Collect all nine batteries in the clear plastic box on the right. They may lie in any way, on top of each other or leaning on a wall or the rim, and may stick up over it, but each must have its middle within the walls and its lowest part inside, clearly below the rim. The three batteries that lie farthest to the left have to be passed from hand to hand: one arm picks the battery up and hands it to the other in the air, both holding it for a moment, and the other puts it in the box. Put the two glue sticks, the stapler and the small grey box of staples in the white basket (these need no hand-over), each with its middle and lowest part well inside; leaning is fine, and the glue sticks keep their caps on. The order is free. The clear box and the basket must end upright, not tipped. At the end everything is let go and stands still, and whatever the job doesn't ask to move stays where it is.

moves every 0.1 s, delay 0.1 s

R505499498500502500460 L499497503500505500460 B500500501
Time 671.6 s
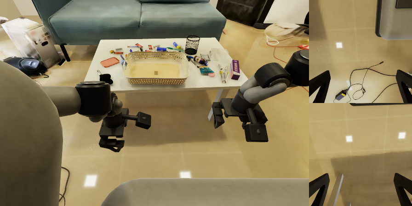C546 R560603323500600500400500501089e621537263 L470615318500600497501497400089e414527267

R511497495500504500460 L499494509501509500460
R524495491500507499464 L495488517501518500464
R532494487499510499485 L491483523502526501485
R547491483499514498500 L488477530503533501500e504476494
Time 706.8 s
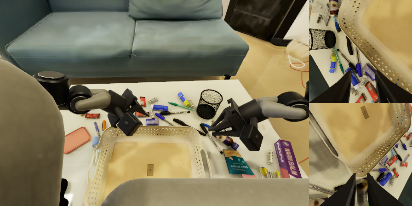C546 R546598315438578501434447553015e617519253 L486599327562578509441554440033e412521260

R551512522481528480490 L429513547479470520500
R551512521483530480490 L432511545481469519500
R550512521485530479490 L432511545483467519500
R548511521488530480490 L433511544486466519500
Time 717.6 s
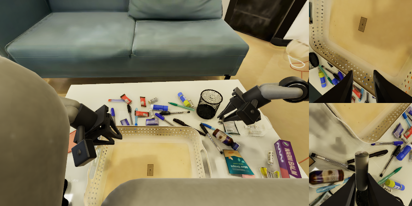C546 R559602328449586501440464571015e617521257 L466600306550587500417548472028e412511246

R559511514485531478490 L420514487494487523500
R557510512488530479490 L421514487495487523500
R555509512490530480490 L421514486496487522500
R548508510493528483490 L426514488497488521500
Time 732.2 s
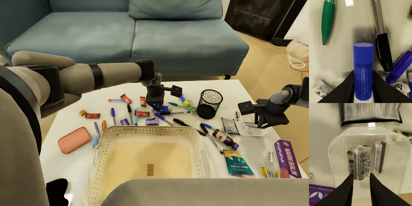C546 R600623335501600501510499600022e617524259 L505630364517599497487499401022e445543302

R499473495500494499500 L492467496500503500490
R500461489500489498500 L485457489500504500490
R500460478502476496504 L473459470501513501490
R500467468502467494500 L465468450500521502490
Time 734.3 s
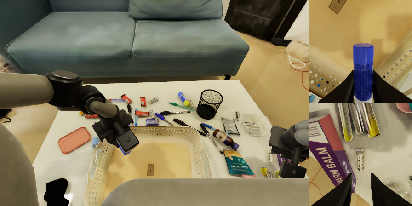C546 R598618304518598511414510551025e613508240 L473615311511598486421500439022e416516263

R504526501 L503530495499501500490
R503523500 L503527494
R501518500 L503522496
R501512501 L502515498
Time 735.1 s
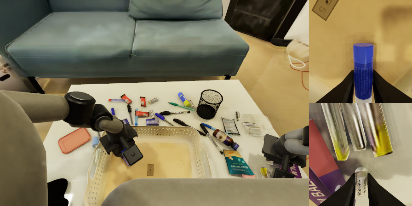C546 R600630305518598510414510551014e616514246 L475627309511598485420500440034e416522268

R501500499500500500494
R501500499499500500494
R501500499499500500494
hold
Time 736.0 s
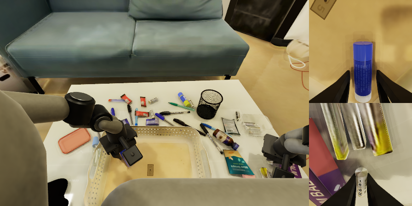C546 R600630305517598509414510551014e615513245 L474628309511598485420500440036e416522268

R495474500501502500490 L499470506499501500500
R494462504502505500490 L500458509499502501500
R494460520502518500490 L516454525498511501540
R495464534503529501490 L532458531494519500540
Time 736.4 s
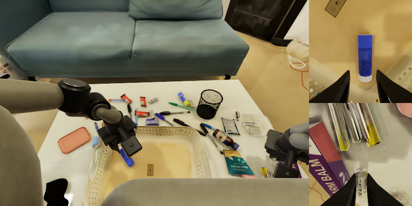C546 R598619305517598506421510561014e614510243 L476615313509598482417498444049e419520271

R493473545505534502490 L547470539491526499527
R492483543504535502490 L552480539489528498507
R494491541503535501490 L555495538488528497500
R491494539503533501490 L555506534488527496500
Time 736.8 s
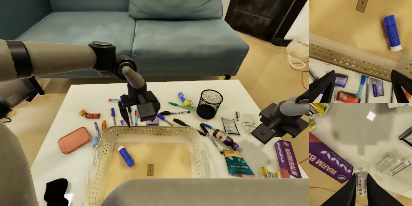C546 R597611322518598502461505592014e615514248 L493606331502595468403494477075e432528290

R492496535503528501490 L549514528488524495500
R491498531503524501490 L544515524489521495500e581518539
R493500524502520500490 L531519511493514496500e565505524
R493500519501516500490 L522518505498510498500e546504513
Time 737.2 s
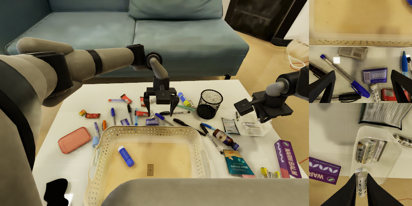C546 R596610334518598500493501600014e616521258 L506613339497589455400497502075e452540305

R494500514501511501490e495507516 L516511499499505497500
R496499511501508501490e496503512 L505511495
R498497507501504500490 L500507496
R498495506 L498502499e503495500
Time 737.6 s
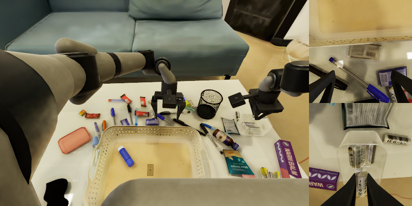C546 R594611338517598497508501600014e615525264 L512618339496589454400500508075e462541308

R500496503 L498499501e504493500
R500496502 L499497502
R500496502 L504495501
R500497502 L503496501
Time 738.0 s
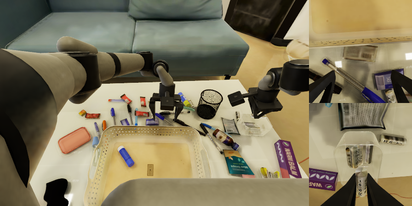C546 R594611338518598497509501600014e615525265 L510619339496588454400499508075e463541308

R500498501 L501497501
L501498501
hold
hold
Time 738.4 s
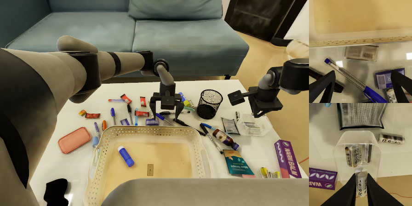C546 R594611339518598498509501600014e615525265 L510618339496589454400500508075e463540308

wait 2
R501505501501500500506 L500505497
R502510501 L500511494501501500500
R503517502 L499519490
R504524501 L499525486500501501500e507502500
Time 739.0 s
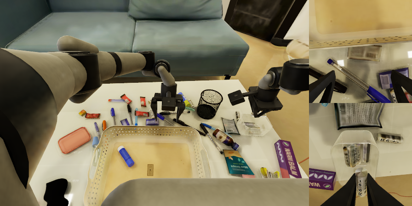C546 R595612339518598499509500600014e615526265 L512620338496589455401501510075e463541308

R503523500 L495524488e508500500
R502519500 L495517494
R500514500 L502508498
R500512500 L499511496
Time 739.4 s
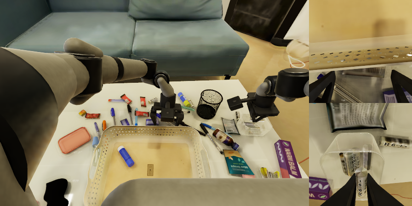C546 R596619339518598498510500599014e615529266 L511627334496589455401500510075e464541308

R500508501500498500514 L499509496499500501495
R499505501500498500508 L499506496499500501495
R498504500 L499503498500500501493
R499503499 L497503499500500501493e503497500
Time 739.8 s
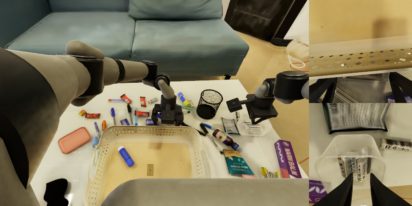C546 R597620339518598498510500600023e615530267 L511628333496589455401501511070e464542308

R499503500 L497503499500499501493e503498500
R499503499 L499502500500499500493
R500502500 L500500500500500500493
L499501500500500500493
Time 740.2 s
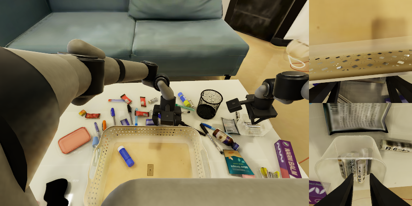C546 R596621339518598499509500600022e615530267 L511629333495589455401500511060e465542308

L499501500500500500493
L500501500500500500495
L499501500500500500506
hold
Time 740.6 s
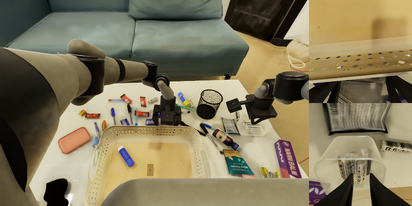C546 R596621340518598499509500600022e615530267 L511629333495589455401500510060e465542308

R498493500 L500497502500500500490
R497485500 L500493503
R495479504498489502500 L500484507
R495476509497478503500 L500477510
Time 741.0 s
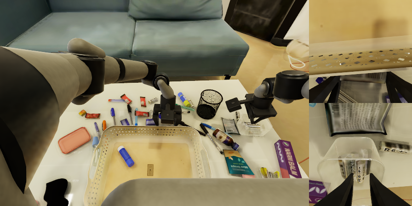C546 R594618340516599499502501600022e615529266 L511627334496589454400501510059e465539307

R498482514496469503508 L496468505501498501490
R502487516495464503508 L494461498501496501490e488464494
R501493515495462504505 L485465483501493501490e474455486
R499495516496461505500 L480471473501490501490
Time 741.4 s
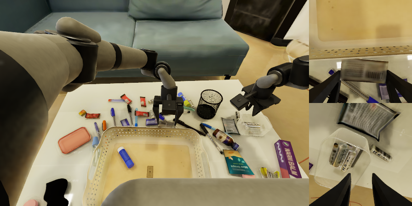C546 R593612346511599500459504591029e615527266 L510616333497589454400500507059e462531306

R496497515496461505500 L479484466500490500490
R495499514497461504500 L479494468501489500490
R494500514498465504500 L482501473501491500490
R494502514499470504500 L484505476501493501490
